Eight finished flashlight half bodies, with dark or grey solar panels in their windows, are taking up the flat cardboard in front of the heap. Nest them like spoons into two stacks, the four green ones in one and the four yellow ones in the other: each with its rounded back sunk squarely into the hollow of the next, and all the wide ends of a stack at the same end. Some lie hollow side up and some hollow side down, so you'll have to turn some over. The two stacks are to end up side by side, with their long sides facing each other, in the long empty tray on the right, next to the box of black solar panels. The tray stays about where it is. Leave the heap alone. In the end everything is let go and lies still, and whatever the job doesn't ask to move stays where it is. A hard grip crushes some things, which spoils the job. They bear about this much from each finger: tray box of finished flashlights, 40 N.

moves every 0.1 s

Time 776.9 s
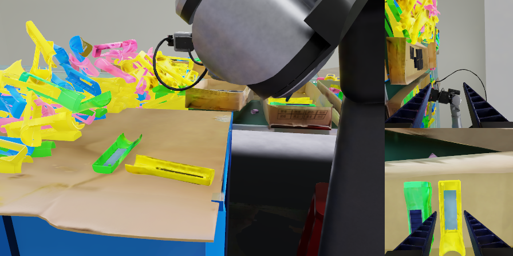C518 R590564535470595504516501599055e653485487 L516505459493500600500400500064e514498322

R501439511501503501500e509474510
R500423508e510467513
R499422500501498500500e508465513
R499435494501497499500e506469510
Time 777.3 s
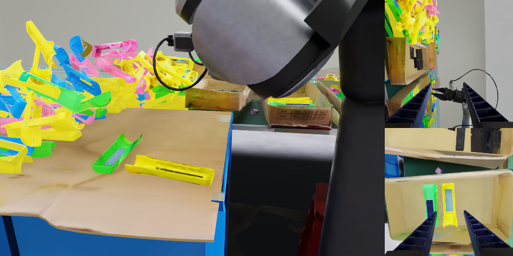C518 R590535536469595504517501599055e656474491 L516505459493500600500400500064e514498322

R500459494501497499500e503479506
R500483497e501491502
R501497500
hold
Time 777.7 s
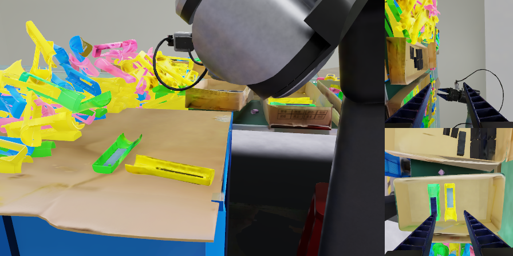C518 R590528535470595504515500599055e657469492 L516505459493500600500400500064e514498322

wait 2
L502500500500501500500e498498500
L510500499499505501500e495495500
L521500498498510502500e491490499
L530502495496515503500e486485499
